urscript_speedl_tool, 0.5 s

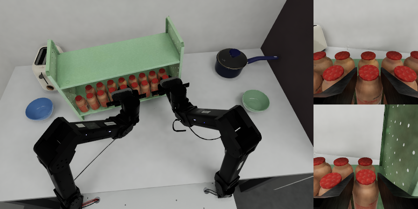R 27 688 591, -28 13 95, 96 1 28, 37. L -163 687 536, -28 13 95, 96 1 28, 35. Camera 843, -2 84 54, 100 2 0

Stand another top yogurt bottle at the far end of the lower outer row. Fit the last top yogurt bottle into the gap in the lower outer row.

speedl(in_tool([0.001, 0.000, 0.000, 0.00, 0.00, 0.00]), a=5) # right
rq_move(187) # right
speedl(in_tool([0.001, 0.000, -0.001, 0.00, 0.00, 0.00]), a=5) # left
rq_move(189) # left
